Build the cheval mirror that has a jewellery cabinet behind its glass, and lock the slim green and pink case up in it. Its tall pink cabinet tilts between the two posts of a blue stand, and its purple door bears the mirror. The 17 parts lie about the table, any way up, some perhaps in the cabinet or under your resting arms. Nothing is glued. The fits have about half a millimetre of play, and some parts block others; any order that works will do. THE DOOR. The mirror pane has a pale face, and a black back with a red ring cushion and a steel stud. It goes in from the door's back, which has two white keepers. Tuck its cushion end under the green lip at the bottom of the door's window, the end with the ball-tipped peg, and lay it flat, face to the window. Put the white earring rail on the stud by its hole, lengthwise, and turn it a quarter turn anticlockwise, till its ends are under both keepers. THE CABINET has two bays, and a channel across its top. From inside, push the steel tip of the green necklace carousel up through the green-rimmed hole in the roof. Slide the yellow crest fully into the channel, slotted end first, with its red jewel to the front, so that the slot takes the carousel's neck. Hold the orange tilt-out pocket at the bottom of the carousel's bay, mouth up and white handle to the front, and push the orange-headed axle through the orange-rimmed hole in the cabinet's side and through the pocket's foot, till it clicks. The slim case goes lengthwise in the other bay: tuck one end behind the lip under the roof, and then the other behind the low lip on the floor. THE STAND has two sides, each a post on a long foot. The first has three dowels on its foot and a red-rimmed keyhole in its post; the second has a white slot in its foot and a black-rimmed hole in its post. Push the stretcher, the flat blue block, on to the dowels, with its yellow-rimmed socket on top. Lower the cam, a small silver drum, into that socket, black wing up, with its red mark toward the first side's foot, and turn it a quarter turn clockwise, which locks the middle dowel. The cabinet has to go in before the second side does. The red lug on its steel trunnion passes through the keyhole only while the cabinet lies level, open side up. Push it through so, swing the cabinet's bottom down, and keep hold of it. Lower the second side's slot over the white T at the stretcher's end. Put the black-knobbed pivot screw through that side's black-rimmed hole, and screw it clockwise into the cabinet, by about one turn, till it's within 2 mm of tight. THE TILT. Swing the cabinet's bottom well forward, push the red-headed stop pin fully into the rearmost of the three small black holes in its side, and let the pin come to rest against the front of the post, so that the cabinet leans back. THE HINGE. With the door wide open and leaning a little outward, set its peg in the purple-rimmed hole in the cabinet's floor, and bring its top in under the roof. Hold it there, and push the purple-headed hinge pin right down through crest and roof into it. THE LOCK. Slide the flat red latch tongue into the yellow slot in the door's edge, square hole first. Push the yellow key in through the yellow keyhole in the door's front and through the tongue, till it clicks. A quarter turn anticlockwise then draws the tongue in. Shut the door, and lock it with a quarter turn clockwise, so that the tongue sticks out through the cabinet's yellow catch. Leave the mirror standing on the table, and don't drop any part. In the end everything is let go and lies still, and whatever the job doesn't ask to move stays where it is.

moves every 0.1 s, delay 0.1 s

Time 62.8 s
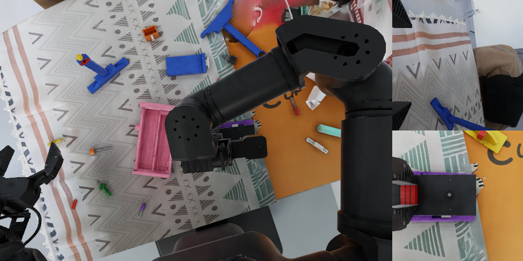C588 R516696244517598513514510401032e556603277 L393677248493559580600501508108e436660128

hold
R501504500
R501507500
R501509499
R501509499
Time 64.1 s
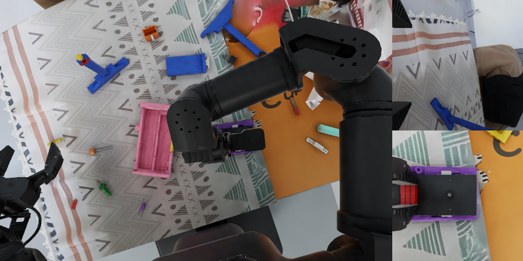C588 R516701244516599503513501401032e557607276 L393677248493559580600501508108e436660128

R494501500500500501490
R494501500
R496503500499501505490
R498504500498500509490
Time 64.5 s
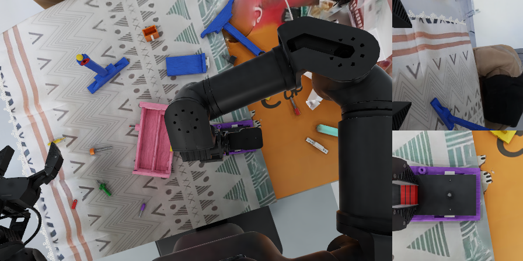C588 R514702244513599503513501401032e559607276 L393677248493559580600501508108e436660128

R501504498498501508490e523501500
R501503498499501505490e515495501
R502502500500500504490
R501503500499500505490
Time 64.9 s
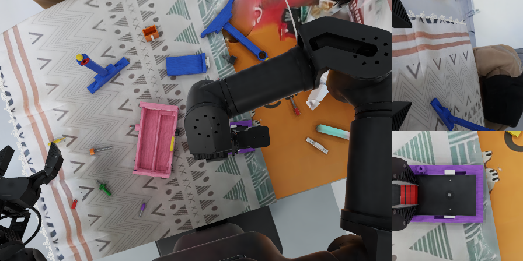C588 R514703244504600502513501401032e565608276 L393677248493559580600501508108e436660128

R501502499499500503490
Re503497500
Re500495501
hold
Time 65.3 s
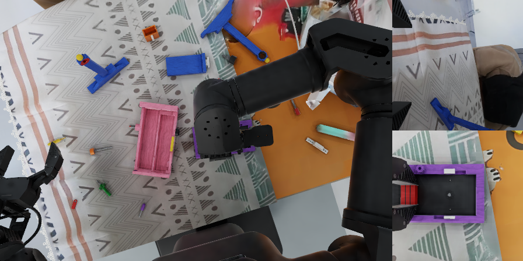C588 R514703244501600501512501401032e569609275 L393677248493559580600501508108e436660128

hold
hold
R500501499500500500514
R500501499500500500510
R500500499500500500508
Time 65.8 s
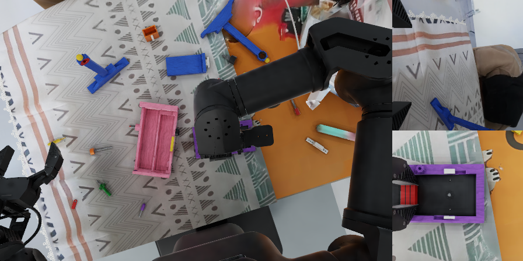C588 R514704244501600501512501401039e568609276 L393677248493559580600501508108e436660128

hold
hold
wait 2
R500491500
R500482500
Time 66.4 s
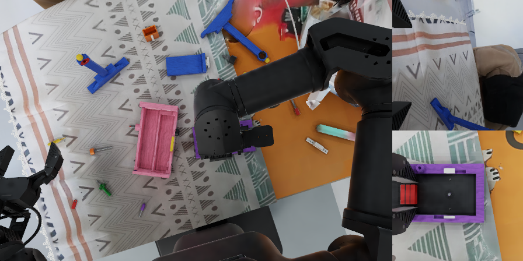C588 R514702243501600500513500401040e568607276 L393677248493559580600501508108e436660128

R499471502
R499464503
R499477504e500475503
R499493504e500488501
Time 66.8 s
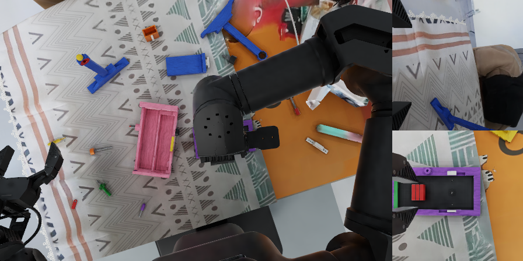C588 R514691243501600500512500401040e568600277 L393677248493559580600501508108e436660128

R501500502
hold
hold
R515500500497506503500
R530500500494511506500
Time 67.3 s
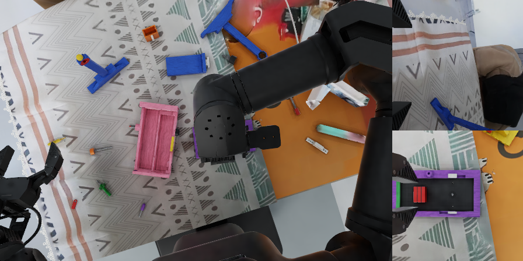C588 R516691243500600499510500401040e573598276 L393677248493559580600501508108e436660128

R525500499495509504500
R524500499496509504500
R530500499496511506500
R530500500496511504500
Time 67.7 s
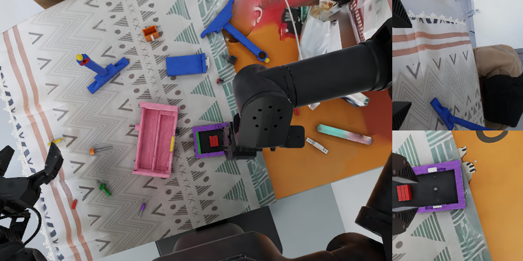C588 R527691243491599493496493400040e593601269 L393677248493559580600501508108e436660128

R529499499497510503490e545495472
R532500501498511504490e549493465
R535500501498511503492
R535499500499511502500
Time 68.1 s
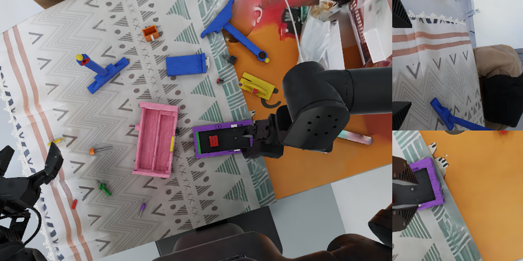C588 R540691243485598491482488402031e613599256 L393677248493559580600501508108e436660128

R536499500499511501500
R536500499499510501500
R536500500501510500500
R538499499501510499500
